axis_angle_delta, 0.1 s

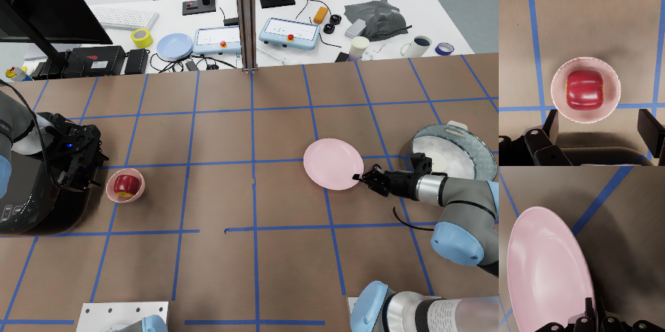R 463 -350 32, 45 54 -71, -46 -54 -71, 5. L 450 404 196, 1 0 -100, -100 4 -1, 74. Camera 224 -14 694, 41 3 -91, -3 -100 -5

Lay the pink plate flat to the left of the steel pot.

right position: 0.1 -0.2 -0.2; rotation: -0.60 -0.79 0.10 0.4; gripper: 0.0
left position: 0.0 0.0 0.0; gripper: 7.3
